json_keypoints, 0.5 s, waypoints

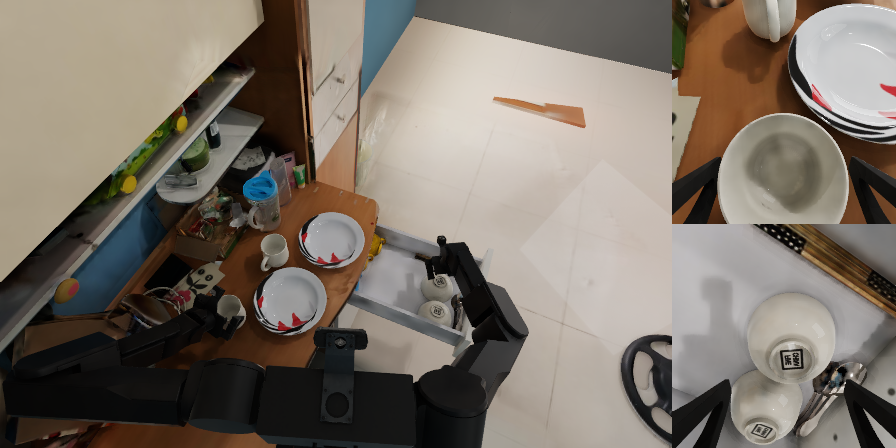R 532 -331 -59, 2 3 -100, 18 -98 -3, 88. L 301 341 83, 62 -35 -70, -49 -87 0, 99. Camera -141 -5 1199, 57 4 -82, 7 -100 0
{"right": {"points": [529.7, -335.2, 60.8, 522.6, -277.7, -57.4, 542.2, -384.4, -60.7]}, "left": {"points": [226.2, 383.2, 166.5, 271.7, 289.6, 82.3, 330.2, 393.0, 82.7]}}

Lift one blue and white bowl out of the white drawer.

{"right": {"points": [529.8, -335.3, 22.8, 520.8, -279.8, -96.1, 540.2, -386.1, -98.1]}, "left": {"points": [205.7, 394.8, 184.8, 250.4, 301.2, 99.7, 309.1, 405.9, 100.1]}}
